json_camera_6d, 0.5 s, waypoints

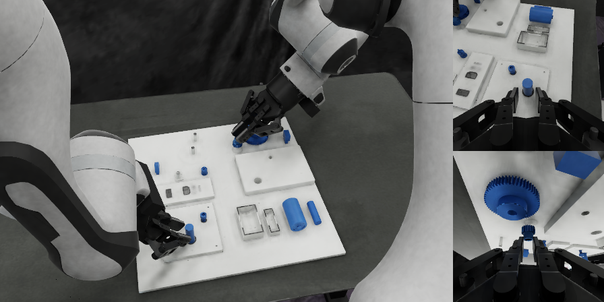R 35 -41 954, -70 66 27, 42 68 -61, 14. L -88 147 777, 58 33 74, 41 67 -62, 27. Camera 720, 0 -69 -73
{"right": {"position": [0.035, -0.041, 0.954], "rotation": [0.583, 0.314, 0.750, 0.415, 0.678, -0.606], "gripper": 0.014}, "left": {"position": [-0.088, 0.147, 0.777], "rotation": [0.705, -0.661, -0.255, 0.407, 0.673, -0.618], "gripper": 0.027}}

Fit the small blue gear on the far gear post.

{"right": {"position": [0.015, -0.063, 0.932], "rotation": [0.588, 0.331, 0.738, 0.412, 0.662, -0.626], "gripper": 0.000}, "left": {"position": [-0.099, 0.088, 0.799], "rotation": [0.699, -0.673, -0.242, 0.417, 0.658, -0.627], "gripper": 0.034}}
